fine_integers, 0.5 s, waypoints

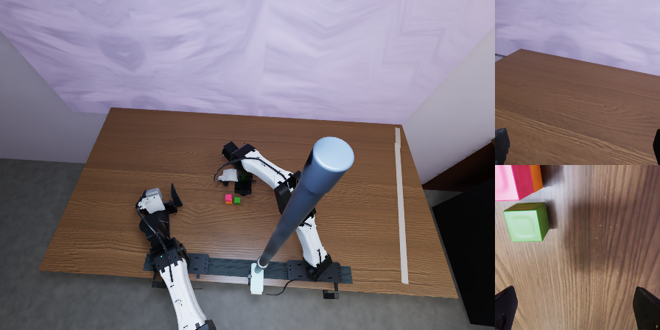R 313 33 78, -3 -2 -100, 100 -2 -3, 72. L 223 336 206, 95 29 -11, 29 -95 7, 96. Camera -100 18 1009, 49 1 -87, 5 -100 2
31261,3276,7763,-22395,-21900,622,7222,22260,33582,20610,-22043,-4016,-19860,9596

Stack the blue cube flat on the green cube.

40125,-12686,6316,-22118,-22249,116,7306,22262,33580,20593,-22045,-4015,-19860,9620
